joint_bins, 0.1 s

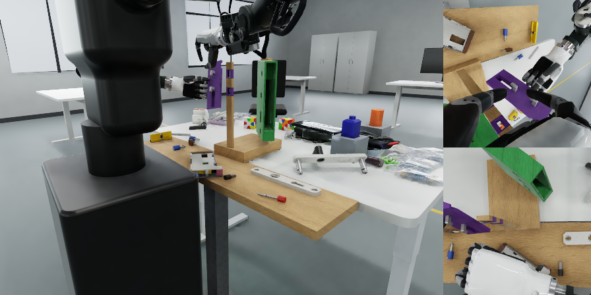R joints 59 -49 10 121 -124 -22 6, 255 10 335, 16 63 -76, -5 77 63, 24, tips -3 114 204, -4 158 209, -13 120 143, -34 125 145, -52 130 146. L joints -5 43 -47 -107 32 6 -9, 352 116 274, 17 -96 22, 96 11 -27, 18, tips 11 116 205, 12 155 209, 20 120 144, 41 126 145, 59 131 145. Camera -231 -769 348, 55 78 -30, 81 -58 -1

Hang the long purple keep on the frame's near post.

128 128 128 128 128 128 128 73 128 128 128 128 128 128 128 128 128 128 128 128 128 128 128 123 127 130 128 139 134 129 0 128 128 128 128 128 128 128 128 128 128 128 128 128 128 128
